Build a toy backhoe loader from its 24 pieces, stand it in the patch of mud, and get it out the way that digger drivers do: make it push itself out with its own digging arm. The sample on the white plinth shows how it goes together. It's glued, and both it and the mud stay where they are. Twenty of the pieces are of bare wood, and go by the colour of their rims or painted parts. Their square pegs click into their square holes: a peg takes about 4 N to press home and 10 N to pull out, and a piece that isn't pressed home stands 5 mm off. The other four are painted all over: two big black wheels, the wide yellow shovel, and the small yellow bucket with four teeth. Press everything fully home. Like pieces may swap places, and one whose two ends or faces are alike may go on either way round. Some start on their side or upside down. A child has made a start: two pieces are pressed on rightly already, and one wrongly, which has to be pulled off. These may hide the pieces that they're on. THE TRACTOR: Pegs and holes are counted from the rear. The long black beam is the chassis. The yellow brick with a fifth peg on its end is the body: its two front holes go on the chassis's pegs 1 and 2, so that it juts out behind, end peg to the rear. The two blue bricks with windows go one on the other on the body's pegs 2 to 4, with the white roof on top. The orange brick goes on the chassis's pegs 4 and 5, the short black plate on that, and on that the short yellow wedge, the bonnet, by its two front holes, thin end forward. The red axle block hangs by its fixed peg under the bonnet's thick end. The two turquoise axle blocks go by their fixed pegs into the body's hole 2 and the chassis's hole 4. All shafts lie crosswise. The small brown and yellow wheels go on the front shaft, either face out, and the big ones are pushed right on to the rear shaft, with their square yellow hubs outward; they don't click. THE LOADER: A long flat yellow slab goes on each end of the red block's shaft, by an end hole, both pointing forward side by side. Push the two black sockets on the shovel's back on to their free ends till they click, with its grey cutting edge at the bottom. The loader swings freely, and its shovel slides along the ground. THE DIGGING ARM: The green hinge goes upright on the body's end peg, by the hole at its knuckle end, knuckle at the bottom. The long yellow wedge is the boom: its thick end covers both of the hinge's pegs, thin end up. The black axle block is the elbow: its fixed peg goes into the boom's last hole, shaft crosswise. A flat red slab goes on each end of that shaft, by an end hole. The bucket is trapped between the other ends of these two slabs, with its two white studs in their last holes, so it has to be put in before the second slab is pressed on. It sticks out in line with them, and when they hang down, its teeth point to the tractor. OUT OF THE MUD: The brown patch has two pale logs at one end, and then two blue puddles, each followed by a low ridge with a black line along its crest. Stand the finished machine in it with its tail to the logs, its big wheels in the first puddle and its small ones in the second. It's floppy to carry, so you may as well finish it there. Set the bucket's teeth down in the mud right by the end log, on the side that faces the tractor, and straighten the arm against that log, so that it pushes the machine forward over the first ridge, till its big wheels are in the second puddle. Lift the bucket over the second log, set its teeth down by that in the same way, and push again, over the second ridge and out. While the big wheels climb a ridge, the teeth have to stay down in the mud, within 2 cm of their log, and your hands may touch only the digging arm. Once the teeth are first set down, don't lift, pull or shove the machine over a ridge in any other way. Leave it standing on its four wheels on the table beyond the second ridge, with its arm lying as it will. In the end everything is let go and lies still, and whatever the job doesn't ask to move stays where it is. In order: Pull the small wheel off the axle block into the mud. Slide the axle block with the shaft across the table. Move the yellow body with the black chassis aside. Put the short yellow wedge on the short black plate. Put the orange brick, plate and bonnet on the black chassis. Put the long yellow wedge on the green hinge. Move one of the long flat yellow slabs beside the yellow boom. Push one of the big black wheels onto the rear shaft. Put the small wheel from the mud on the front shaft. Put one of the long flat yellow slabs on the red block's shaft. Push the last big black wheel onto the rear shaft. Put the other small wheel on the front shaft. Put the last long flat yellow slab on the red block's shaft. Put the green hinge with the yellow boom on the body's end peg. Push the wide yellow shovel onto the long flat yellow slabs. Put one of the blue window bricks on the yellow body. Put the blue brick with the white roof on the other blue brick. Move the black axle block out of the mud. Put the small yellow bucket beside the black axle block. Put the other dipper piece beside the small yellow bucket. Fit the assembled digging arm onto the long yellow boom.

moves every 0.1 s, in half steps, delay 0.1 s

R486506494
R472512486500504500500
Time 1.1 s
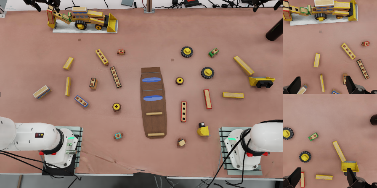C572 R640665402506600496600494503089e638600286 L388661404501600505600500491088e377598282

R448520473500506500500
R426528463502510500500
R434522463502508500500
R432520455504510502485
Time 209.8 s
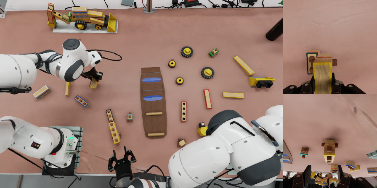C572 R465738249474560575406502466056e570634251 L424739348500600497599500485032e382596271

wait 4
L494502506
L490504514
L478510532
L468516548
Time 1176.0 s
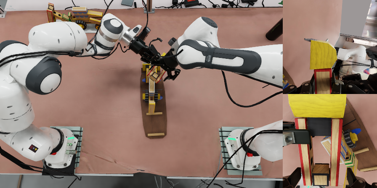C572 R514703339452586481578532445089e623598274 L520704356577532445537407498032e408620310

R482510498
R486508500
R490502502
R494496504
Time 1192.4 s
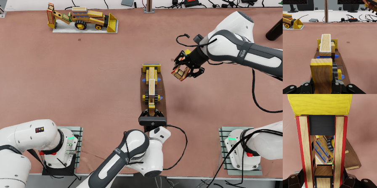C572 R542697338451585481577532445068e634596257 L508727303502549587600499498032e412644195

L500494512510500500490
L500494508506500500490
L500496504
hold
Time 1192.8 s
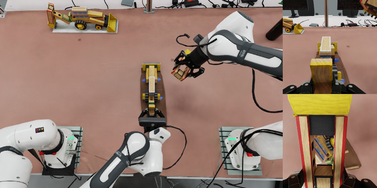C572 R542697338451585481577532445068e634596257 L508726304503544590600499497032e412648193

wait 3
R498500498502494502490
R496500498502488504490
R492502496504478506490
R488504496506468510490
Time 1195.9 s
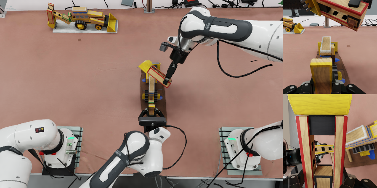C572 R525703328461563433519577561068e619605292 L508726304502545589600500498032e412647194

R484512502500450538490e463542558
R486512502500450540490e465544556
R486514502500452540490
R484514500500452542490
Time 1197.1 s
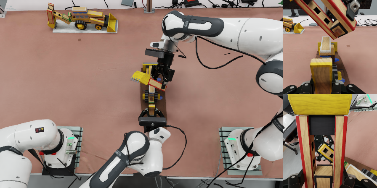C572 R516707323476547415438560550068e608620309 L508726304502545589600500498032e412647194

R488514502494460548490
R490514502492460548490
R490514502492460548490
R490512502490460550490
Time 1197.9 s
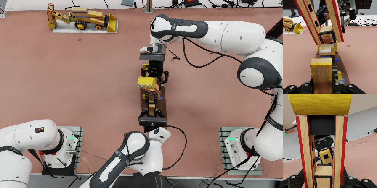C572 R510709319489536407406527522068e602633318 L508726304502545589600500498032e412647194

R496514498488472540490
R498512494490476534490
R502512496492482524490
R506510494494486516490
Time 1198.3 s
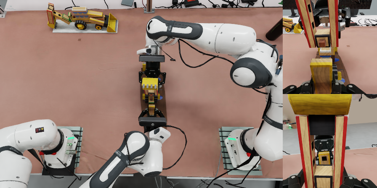C572 R508710317494530405401509509068e599641321 L508726304502545589600500497032e412647194

R508508492496490512490
R510508490498490508490
R512510490498492508490
R512512488498492506490
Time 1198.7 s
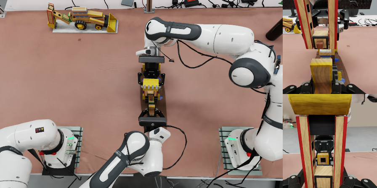C572 R507710316495529404400503506068e599642321 L508726304502545589600500497032e412647194

R514512486498492506490
R514512488498494504490
R514512490498494504490
R514512494498494504490
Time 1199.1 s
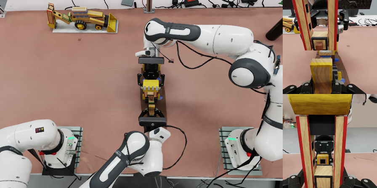C572 R507710314496528404400502505068e598642321 L508726304502545589600500497032e412647194

R514512496500496504490
R514512498500496504490
R514512498500496504490
R514510498
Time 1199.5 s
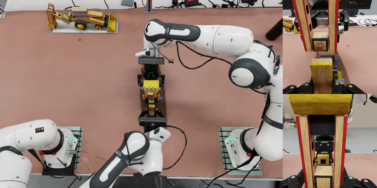C572 R507710314496528404400502505068e598642321 L508726304502545589600500497032e412647194

R510506500
R506502502
R504500502
hold
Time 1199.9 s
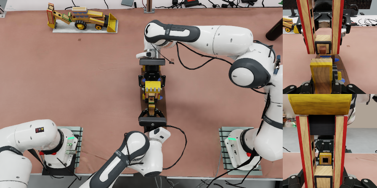C572 R509712314497528404400501503068e598642321 L508726304502545589600500497032e412647194

hold
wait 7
R500500498504500498490
R500500492512500498490
R500498486518500496490
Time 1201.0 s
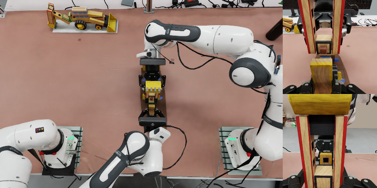C572 R509712314497528404400501503068e599642321 L508726304502545589600499498032e412647194

R500496480522498496490
R502494476524498496490
R502496476522498496490
R502498476518498496490
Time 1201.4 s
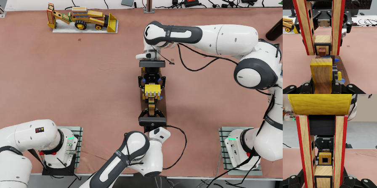C572 R508711312498537407400501503068e600636318 L508726304502544590600499498032e412647193

R504500478512500496490
R502502480506500498490
R502504486
R500504490
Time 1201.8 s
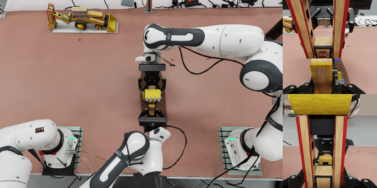C572 R509711309499542409400502502068e600631315 L508726304502544590600499498032e412647193

R498502494
R496500498
R494498500
R494496500
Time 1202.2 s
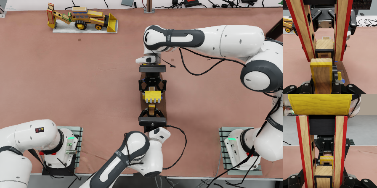C572 R509712308499543410400503502068e601631314 L508726304502544590600499498032e412647193

R494496500
R494496500
R496498500
R496498500
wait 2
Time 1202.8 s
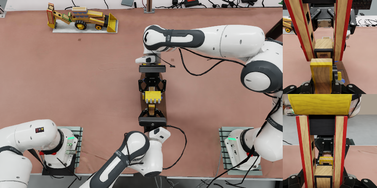C572 R509712307499543410400502502068e600630314 L508726304502544590600499498032e412647193

R496498502
R496498500
R496496500
R496496500
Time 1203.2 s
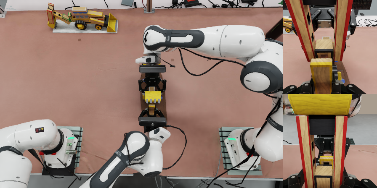C572 R509712308499544410400503502068e600630314 L508726304502544590600499498032e412647193

R496496500
hold
hold
hold
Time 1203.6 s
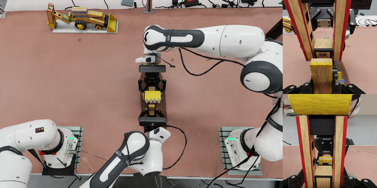C572 R509712308499543410400502503068e600630314 L508726304502544590600499498032e412647193

hold
R500500502494500500490
R500502502488500500490
R500504504482502500490
R500506504478502500490
R500508504482500500490
R500506502486500502490
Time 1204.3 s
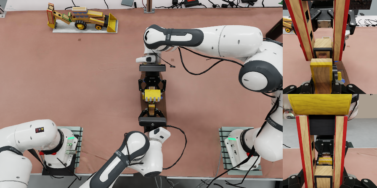C572 R509711307498539408400503504068e600631315 L508726304502544590600499498032e412647193

R498502502490500502490
R500498500494498502490
R502494498
R502494498
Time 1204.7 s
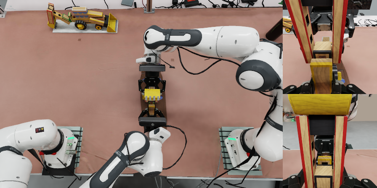C572 R508712307497536407400502504068e599634316 L508726304502544590600499498032e412647193

R502496496
R502496496
R502496496
R502498496
R502498498
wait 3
R502502504
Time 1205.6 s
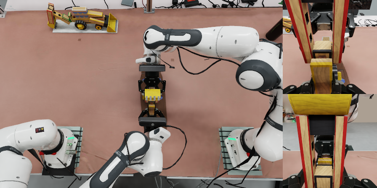C572 R508712307498534406400502503068e599634316 L508726304502544590600499498032e411647193

hold
hold
hold
hold
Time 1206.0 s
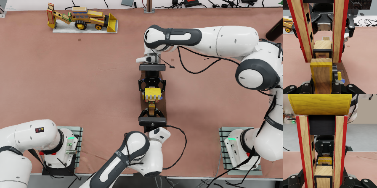C572 R508712307497533406400502503068e600635317 L508726304502544590600499498032e411647193

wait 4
R504504500
R504504500
R504504498
R502502498
R502502496
R500502496
R500502494
R500502492
R500502492
R502502492
R502502490
R502504490
R502502490
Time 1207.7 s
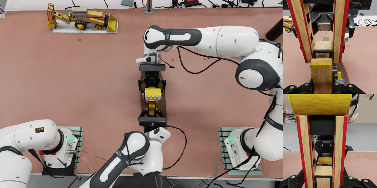C572 R509712307498533406400502503068e600635317 L508726304502544590600499498032e411647193

R502502490
R500502490
R500502490
R500502492
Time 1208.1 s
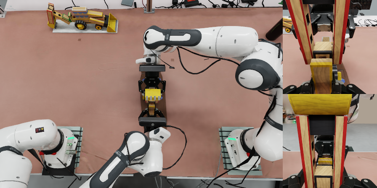C572 R509712306498533406400502502068e599635317 L508726304502544590600499498032e411647193

R502502494
R502502494
R502502494
R500502494
R500500496
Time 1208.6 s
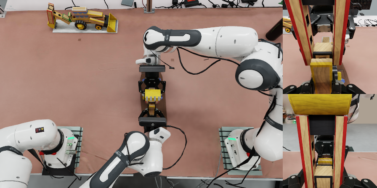C572 R509712306499533406400502502068e599635317 L508726304503544590600499497032e411647193

hold
hold
hold
hold
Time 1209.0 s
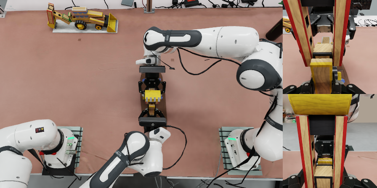C572 R509713305498534406400502503068e600634317 L509726304503544590600499497032e411647193

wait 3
R500500496 L498500504
R500502490 L496498508
R500502484496500500490 L496498512502498500490
R500500480 L494496514
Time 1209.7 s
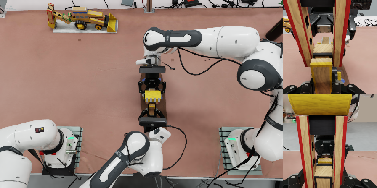C572 R509713305498534406400502503068e600634316 L509726304503544590600499497032e411647193

R500498476 L492494518
R500498472494498500490 L492494522
R500498466494498500490 L490492526504496502490
R500500462494496500490 L490492530
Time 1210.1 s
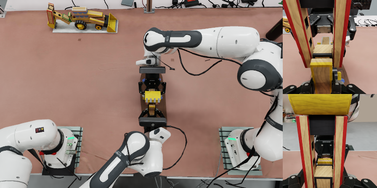C572 R509713305498535406400503503068e600633316 L509726304503544590600499497032e411647193

R500500460492496500490 L488490534504494502490
R500500458492496500490 L486488538504494502490
R498500460492496500490 L486488538504494502490
R498500462492496500490 L486488538504494502490
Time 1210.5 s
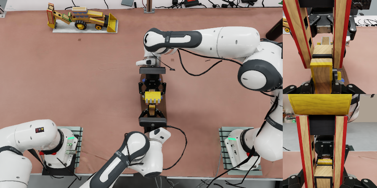C572 R509713304498534406400503503068e600633316 L509726304503544590600499497032e411647193

R500500464494496500490 L486488538504494502490
R500500468494496500490 L486488538504494502490
R500500474 L488490530504496502490
R500500480496498500490 L490492524
R500500482 L490494522
R500500488 L492494516502498502490
R498500494498500500490 L494496510
R498500496 L494498508
R498500498 L496498504
R498500500500502502490 L496500502500498500490
L496500502
L496500502
L496500502
L496500502
L496500502
L496500502
L496500502
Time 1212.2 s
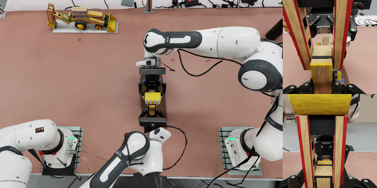C572 R509713303498534406400503503068e600633316 L509726304503544590600499497032e412647193

L496500502
L496500502
hold
hold
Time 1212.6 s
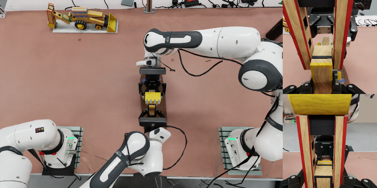C572 R509713303497534406400502504068e600632316 L509726304503544590600499497032e412647193

L498498500500500500514
L498498498500500500512
L498498498500500500512
L498498496500500500508
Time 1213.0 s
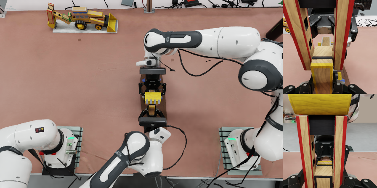C572 R509713303497534406400502504068e600632316 L508726304502544590600499498040e412647193

L502500484
L502500472
L502492454
L503486438
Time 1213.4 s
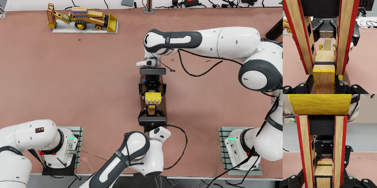C572 R509713303497534406400502504068e600632316 L508724304501544590600499499044e411647193

L503482430
L501484428
L501486432
L499488436494502502500
